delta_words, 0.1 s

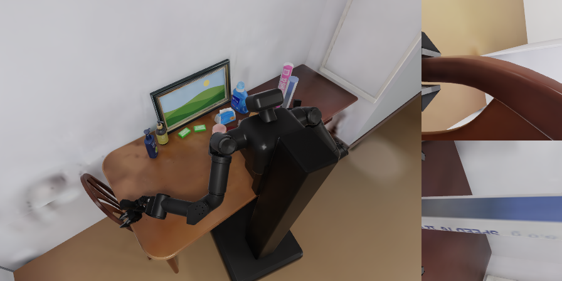R 557 1209 1280, 4 25 97, 100 0 -5, 107. L -486 1330 485, -75 56 -36, -41 3 91, 33. Camera 1359, 0 78 62, 100 0 0

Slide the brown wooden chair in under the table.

R right 0 tipaway 0 close 1 L right 3 down 6 away 13 tipaway 1 cw 2 tipright 1 close 33
